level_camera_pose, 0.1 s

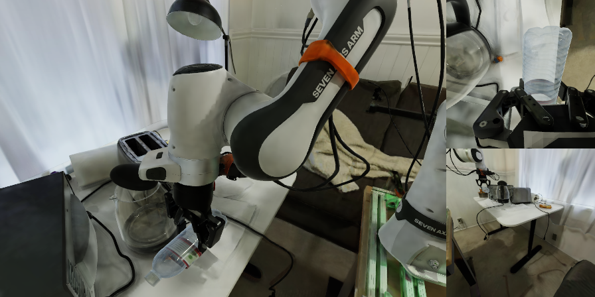R -64 399 292, -8 99 -9, 79 1 -62, 58. Camera 552, 0 51 86, 100 0 0
R484600323492599491579501438058

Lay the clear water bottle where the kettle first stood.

R476603315491599489578500438019
